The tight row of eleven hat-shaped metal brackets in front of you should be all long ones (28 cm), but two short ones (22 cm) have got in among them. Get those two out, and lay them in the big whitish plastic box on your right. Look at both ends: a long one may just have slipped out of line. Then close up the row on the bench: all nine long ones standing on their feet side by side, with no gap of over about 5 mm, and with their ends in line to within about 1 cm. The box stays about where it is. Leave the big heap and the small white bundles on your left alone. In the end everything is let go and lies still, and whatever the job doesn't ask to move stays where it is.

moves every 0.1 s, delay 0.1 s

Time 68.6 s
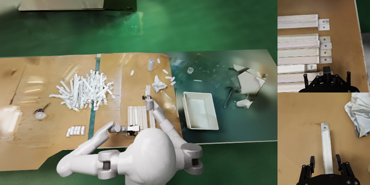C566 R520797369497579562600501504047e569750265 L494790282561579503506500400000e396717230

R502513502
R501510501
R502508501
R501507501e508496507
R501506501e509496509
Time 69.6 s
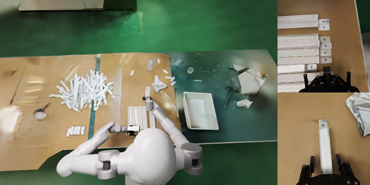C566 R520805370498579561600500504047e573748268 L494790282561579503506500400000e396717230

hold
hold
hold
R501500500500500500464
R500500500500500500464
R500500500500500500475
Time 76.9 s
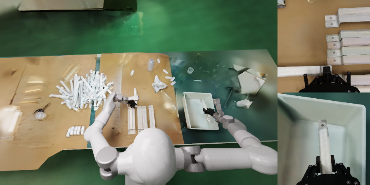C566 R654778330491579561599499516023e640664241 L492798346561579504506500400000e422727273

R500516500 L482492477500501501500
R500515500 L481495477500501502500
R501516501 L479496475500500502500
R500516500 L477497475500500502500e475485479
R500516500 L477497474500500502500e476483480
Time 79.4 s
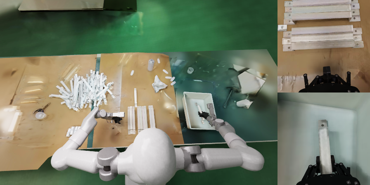C566 R654804329491579561599500515023e643689241 L459790308553585503505500400000e392706240

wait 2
R500500500500500500524
R500500500500500500524
R500500500500500500519
R500501500500500500505
hold
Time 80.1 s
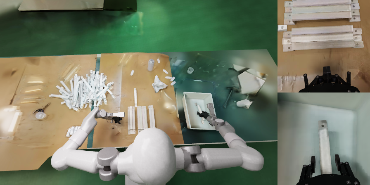C566 R654804329491579561599500515045e643688241 L459790308553585503505500400000e392706240

hold
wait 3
R500483500
R500466500
R503451499
R503445498
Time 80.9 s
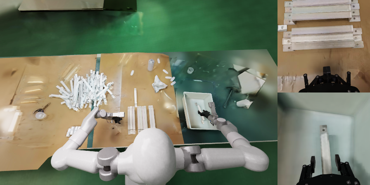C566 R654795330490578562599501515046e642680241 L459790308553585503505500400000e392706240

R497444501
R492445505
R482463511
R474480515500501499500
R468489517
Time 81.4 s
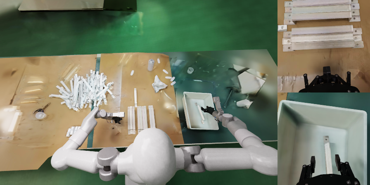C566 R649772332491579561599499515046e639659241 L459790308553585503505500400000e392706240

R468493517e504510493
R468497518500501501500e506517493
R464498521
R476499514
R476501512501501501500
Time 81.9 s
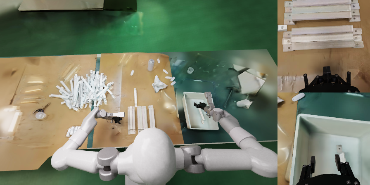C566 R634769341492579561599500513046e640664240 L459790308553585503505500400000e392706240

R472501515
R463500517
R475500512
R475500512
R472500515500501500500
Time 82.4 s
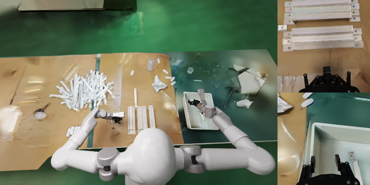C566 R622770348493579561599499512046e642675241 L459790308553585503505500400000e392706240

R464500519
R474500513
R473499513501501502500
R471499516
R461498520
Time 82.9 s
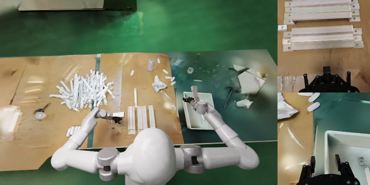C566 R610770355495580560600498510046e641693244 L459790308553585503505500400000e392706240

R474497515
R475499513501501502500
R472502513
R462502515
R474500511
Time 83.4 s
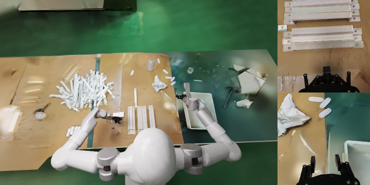C566 R594771363495579561600500509046e635712252 L459790308553585503505500400000e392706240

R474501510
R470504510
R461505511
R474502508
R475503507
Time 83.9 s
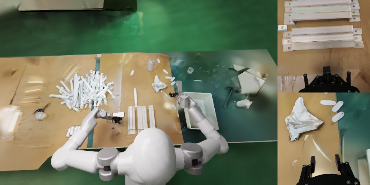C566 R579772368494579561600501509046e627722260 L459790308553585503505500400000e392706240

R471506507
R461507507
R474504505
R474504505500498500500
R471506506
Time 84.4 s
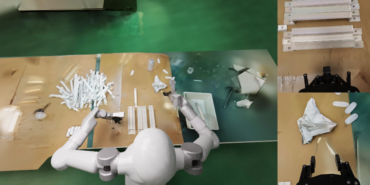C566 R568775371494579561600500509046e619728266 L459790308553585503505500400000e392706240

R462506506
R474504505
R474504505
R471506506
R462507506500498501500
